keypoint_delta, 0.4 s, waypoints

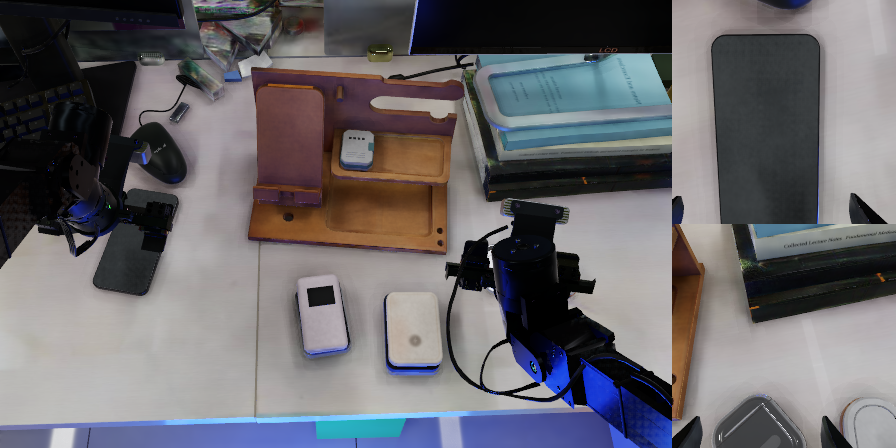R 227 778 400, 11 59 80, 99 0 -14, 63. L -272 785 430, 4 97 26, 98 0 -18, 87. Camera 854, 1 87 49, 100 -1 0

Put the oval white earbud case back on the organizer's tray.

R574523449496499503505499500 L500500500505500499496500501
